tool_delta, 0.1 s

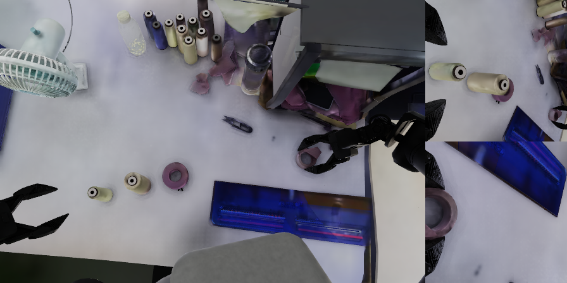R 292 962 188, -64 74 -17, -27 -1 96, 60. L -390 798 44, 66 64 39, 51 0 -86, 69. Camera 980, 0 97 25, 100 0 0

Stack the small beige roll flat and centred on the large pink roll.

R501501499500500500458 L500500500500500500501
